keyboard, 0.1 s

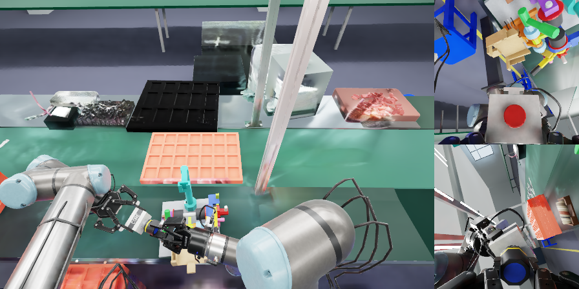R -189 686 289, -97 -7 25, -15 94 -31, 37. L -244 673 311, 83 49 -28, 41 -18 89, 61. Camera 974, 0 73 68, 100 0 0

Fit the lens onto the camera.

R> x37 L> x41
